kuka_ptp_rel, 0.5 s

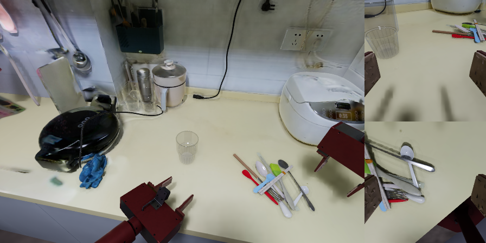R joints 53 55 -14 -71 101 87 95, 659 -402 137, 1 0 -100, -88 -48 -1, 74. L joints 34 99 -43 -96 5 40 -11, 654 16 85, 72 -64 -26, -67 -75 0, 74. Base. Camera 397 3 550, 77 1 -64, 1 -100 0

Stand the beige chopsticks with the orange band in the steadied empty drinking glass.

R: GRIP(73.4)
SET_base({forward 24.3, left -3.4, turn_left 1.75})
